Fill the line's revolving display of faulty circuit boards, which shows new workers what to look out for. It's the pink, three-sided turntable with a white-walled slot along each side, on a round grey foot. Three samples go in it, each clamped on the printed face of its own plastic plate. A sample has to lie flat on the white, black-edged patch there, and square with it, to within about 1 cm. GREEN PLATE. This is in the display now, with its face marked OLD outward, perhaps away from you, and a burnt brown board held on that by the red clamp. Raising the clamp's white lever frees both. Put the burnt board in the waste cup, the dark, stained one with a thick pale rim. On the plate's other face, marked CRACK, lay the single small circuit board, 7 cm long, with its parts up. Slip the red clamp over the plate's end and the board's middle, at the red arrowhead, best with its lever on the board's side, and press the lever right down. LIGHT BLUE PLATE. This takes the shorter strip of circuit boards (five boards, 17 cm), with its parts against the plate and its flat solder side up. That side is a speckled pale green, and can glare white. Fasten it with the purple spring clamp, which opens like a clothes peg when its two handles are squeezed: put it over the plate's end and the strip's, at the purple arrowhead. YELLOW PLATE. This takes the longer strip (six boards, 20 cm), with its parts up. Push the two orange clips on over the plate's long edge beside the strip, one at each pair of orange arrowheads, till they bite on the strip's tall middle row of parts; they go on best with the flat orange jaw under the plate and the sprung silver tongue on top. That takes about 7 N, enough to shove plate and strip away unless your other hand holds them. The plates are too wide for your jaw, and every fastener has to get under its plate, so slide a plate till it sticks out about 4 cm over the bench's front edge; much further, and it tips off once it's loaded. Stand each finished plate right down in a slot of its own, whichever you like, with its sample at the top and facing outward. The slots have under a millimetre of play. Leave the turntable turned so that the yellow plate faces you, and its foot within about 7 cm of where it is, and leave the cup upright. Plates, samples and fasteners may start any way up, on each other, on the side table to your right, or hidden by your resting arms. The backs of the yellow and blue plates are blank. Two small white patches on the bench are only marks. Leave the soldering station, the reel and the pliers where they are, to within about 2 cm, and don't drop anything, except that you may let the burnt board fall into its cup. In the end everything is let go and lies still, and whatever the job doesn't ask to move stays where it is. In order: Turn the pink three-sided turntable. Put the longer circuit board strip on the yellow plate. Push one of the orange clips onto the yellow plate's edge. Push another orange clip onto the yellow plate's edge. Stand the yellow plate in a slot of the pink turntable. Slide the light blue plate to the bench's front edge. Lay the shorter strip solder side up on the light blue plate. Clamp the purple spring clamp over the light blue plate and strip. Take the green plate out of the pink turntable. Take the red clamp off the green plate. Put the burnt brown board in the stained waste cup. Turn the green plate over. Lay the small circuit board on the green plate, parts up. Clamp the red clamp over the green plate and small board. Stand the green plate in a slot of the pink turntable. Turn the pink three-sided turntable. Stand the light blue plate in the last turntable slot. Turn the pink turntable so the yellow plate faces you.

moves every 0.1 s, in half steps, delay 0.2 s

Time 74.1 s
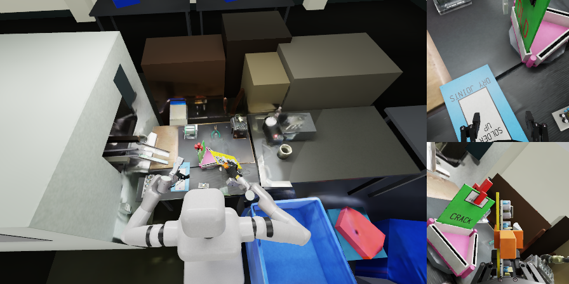C557 R514782398441496580564437544024e601768284 L441809383527576559591500459070e382778282

R463430586483482553490
R463438576483482553490
R469454554483484547490
R473464540485486541490
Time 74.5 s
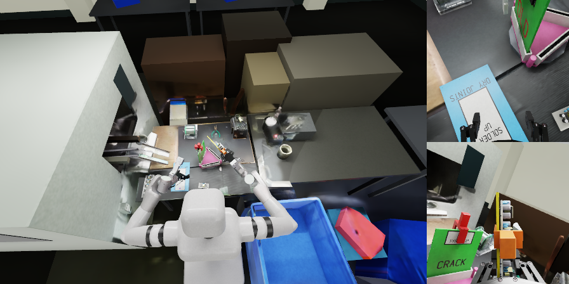C557 R508771415435485574575471559024e592776297 L441809383527576559591500459070e382778282

R480474527488488535490
R483476523488490531490
R489492511493494518490
R494508504500498506490
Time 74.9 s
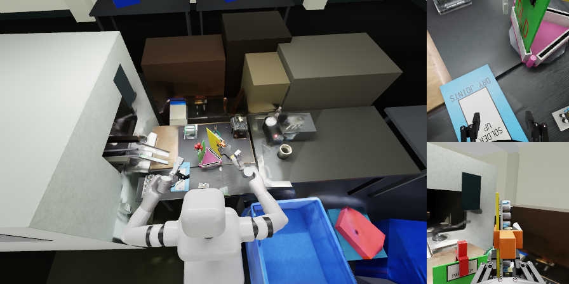C557 R504766421434476571574497568024e584780303 L441809383527576559591500459070e382778282

R498518500
R494522498
R494514498
R494502498
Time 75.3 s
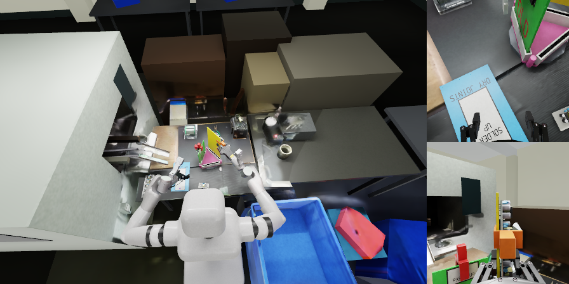C557 R504769422434475571574499568024e582781304 L441809383527576559591500459070e382778282

R494496498
R494496496
R494496496
R494496496
R494496498
R496496498
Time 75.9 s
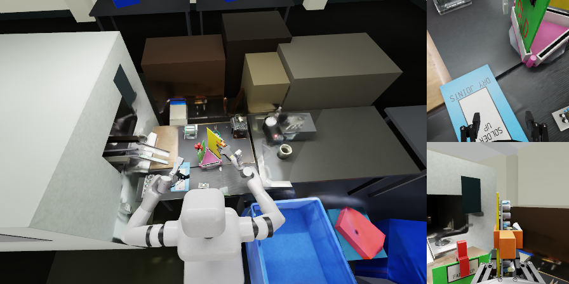C557 R503770422434475571573499568024e581782304 L441809383527576559591500459070e382778282

R498496500
hold
hold
hold
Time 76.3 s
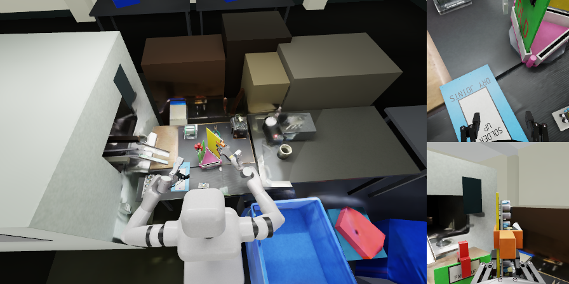C557 R503770422434474571573499568024e581782304 L441809383527576559591500459070e382778282

hold
R504504498502500502490
R506508496
R508514497502500502490
R510514495
R510514497502500502490
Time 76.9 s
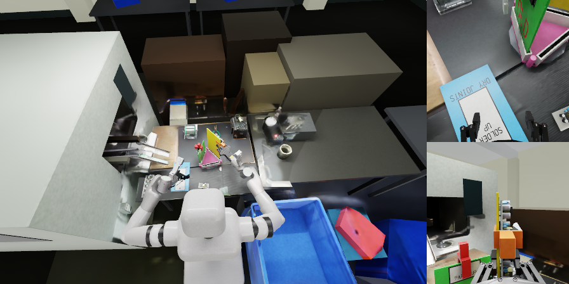C557 R503770421434472570573499569024e581782304 L441809383527576559591500459070e382778282

R512512497502502502490
R510514501
R506516500
R502516500
